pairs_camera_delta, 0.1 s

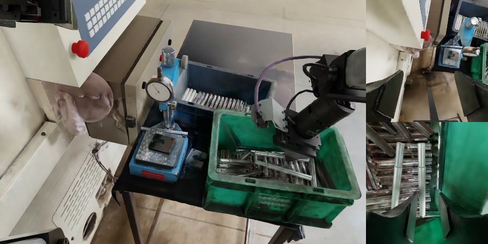R 248 67 663, -37 50 78, 13 -81 58, 35. L -198 -143 386, 5 -20 98, 100 6 -4, 87. Camera 617, 3 -68 -73

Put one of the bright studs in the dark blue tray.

R: position x=-1 y=+15 z=+2 rotation rx=-2.4 ry=-0.3 rz=+0.4 grip=-1 | L: position x=+0 y=+0 z=+0 rotation rx=+0.1 ry=+0.0 rz=+0.0
